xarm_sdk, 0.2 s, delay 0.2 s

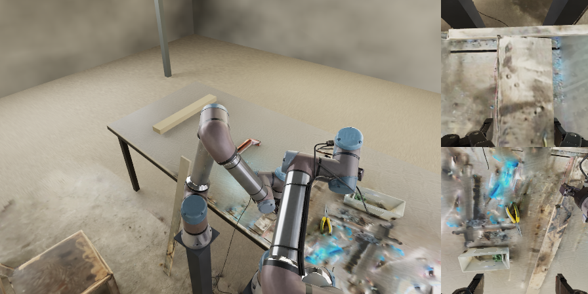R 373 -261 477, 49 0 -87, -2 100 -1, 87. L 344 -26 42, -9 1 -100, 11 99 0, 72. Camera -516 -347 1220, 62 48 -62, 61 -79 0
right.set_servo_cartesian([372.8, -260.7, 477.5, -179.4, 29.2, -178.5])
right.set_gripper_position(848)
left.set_servo_cartesian([343.6, -25.9, 41.5, 180.0, -5.1, 173.5])
left.set_gripper_position(700)

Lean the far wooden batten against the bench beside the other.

right.set_gripper_position(850)
left.set_servo_cartesian([345.6, 2.1, 62.8, 180.2, -7.2, 172.0])
left.set_gripper_position(316)
